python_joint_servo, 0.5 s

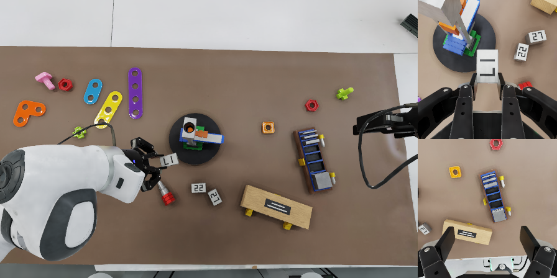R joints 5 -2 0 -96 0 94 10, 544 -358 333, 0 1 -100, -8 -100 -1, 88. L joints -47 -8 19 -131 -25 136 66, 486 135 167, 10 -40 -91, -96 -27 2, 32. Camera 459 9 765, 16 -2 -99, 0 -100 2
right.servo_j([0.079, -0.040, -0.007, -1.673, 0.001, 1.635, 0.177])
right.gripper.move(0.088)
left.servo_j([-0.821, -0.134, 0.335, -2.290, -0.434, 2.372, 1.159])
left.gripper.move(0.032)

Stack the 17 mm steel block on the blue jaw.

left.servo_j([-0.719, 0.317, 0.376, -1.827, -0.657, 2.103, 1.716])
left.gripper.move(0.000)
